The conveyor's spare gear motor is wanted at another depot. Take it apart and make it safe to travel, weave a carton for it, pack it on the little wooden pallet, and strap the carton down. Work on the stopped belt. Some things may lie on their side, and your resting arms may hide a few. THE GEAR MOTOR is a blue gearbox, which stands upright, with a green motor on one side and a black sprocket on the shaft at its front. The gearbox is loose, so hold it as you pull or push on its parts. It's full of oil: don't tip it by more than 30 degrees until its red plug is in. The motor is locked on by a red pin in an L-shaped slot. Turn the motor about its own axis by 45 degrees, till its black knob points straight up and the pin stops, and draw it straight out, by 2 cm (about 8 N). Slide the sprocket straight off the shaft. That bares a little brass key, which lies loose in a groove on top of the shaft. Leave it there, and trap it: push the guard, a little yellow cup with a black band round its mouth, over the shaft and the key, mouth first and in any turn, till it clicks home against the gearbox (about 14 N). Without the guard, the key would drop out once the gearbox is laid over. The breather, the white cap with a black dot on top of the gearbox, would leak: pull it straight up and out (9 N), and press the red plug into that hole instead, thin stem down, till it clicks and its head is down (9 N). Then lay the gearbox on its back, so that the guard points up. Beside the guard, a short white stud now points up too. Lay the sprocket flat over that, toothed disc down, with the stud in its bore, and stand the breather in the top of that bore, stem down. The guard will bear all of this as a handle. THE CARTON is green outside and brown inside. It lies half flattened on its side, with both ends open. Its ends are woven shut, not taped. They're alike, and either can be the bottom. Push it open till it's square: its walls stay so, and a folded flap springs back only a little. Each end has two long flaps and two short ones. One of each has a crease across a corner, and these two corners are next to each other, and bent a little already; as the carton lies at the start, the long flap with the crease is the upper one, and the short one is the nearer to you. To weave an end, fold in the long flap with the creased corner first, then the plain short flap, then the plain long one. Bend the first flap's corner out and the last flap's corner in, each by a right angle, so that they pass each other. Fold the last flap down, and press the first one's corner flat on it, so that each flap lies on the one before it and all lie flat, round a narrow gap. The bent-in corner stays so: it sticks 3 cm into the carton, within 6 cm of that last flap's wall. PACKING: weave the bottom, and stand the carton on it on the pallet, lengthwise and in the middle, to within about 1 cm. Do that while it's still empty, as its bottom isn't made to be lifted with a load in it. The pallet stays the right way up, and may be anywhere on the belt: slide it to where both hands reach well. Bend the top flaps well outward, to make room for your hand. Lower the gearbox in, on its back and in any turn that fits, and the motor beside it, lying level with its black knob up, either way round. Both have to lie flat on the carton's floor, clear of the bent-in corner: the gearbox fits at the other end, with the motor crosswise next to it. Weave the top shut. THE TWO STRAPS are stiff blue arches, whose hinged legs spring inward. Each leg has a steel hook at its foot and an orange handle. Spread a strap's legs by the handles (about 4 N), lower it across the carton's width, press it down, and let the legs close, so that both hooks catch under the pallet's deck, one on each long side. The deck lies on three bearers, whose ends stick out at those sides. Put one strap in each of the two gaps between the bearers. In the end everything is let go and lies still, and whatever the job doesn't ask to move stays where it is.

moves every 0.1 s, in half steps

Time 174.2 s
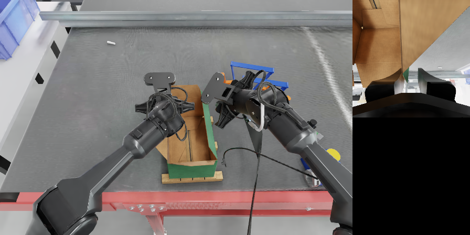C555 R535633359482572567449552431026 L492642362494567574400497494020

L500506504500502498488
L500506504500500500494
L500506504
L498506504
L498506504
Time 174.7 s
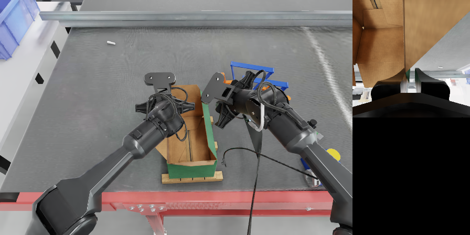C555 R535633359482572567449552431026 L492642362494567574400498494013

L500506502500500500487
L500506502500500500487
L500504500
L500504500
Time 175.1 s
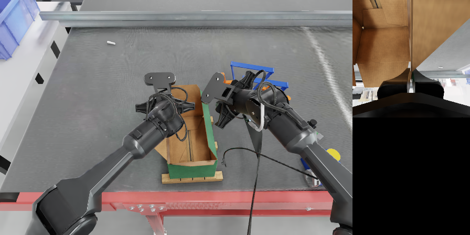C555 R535633359482572567449552431026 L493642362494566575400498494003

L500504500
L500504500
L500504500
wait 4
L500496498505502480498
L502488498510502463498
L504490498512502447498
L508492499512502439498
